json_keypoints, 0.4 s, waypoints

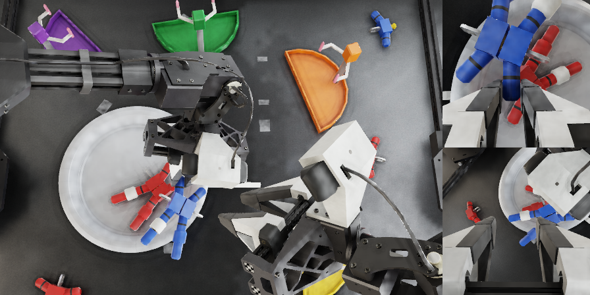R -81 -19 289, 34 74 -58, 66 -63 -41, 33. L -5 65 81, -47 32 -82, 3 94 35, 14. Camera -160 2 802, 28 0 -96, 0 -100 0
{"right": {"points": [-122.4, -107.6, 358.9, -98.7, -2.4, 299.9, -63.6, -35.9, 278.2]}, "left": {"points": [51.8, 25.9, 179.8, -4.1, 80.4, 87.1, -5.1, 48.7, 75.3]}}

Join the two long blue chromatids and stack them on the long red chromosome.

{"right": {"points": [-82.1, -159.0, 376.0, -77.6, -53.0, 313.7, -34.6, -80.0, 294.5]}, "left": {"points": [58.1, 28.7, 176.8, 2.7, 76.3, 81.1, 1.1, 57.4, 74.7]}}
